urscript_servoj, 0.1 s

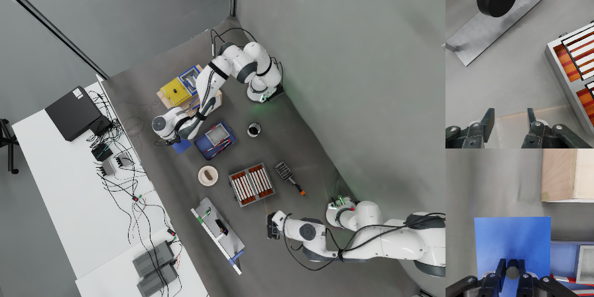R joints -1 28 8 -89 -3 116 91, 673 -432 206, -4 4 -100, -99 -16 4, 17. L joints -26 -12 -4 -146 8 149 -4, 444 279 219, 28 -7 -96, -52 -85 -9, 42. Camera 563 -58 1479, -8 -15 -99, -86 50 0
servoj([-0.0133, 0.4837, 0.1418, -1.5606, -0.0472, 2.0270, 1.5884]) # right
rq_move(202) # right
servoj([-0.4564, -0.2177, -0.0705, -2.5443, 0.1431, 2.6077, -0.0690]) # left
rq_move(128) # left

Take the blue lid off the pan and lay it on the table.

servoj([0.0026, 0.5072, 0.1195, -1.6088, -0.0948, 2.1050, 1.6299]) # right
rq_move(255) # right
servoj([-0.5026, -0.2639, -0.0540, -2.5637, 0.1002, 2.5365, 0.0463]) # left
rq_move(126) # left
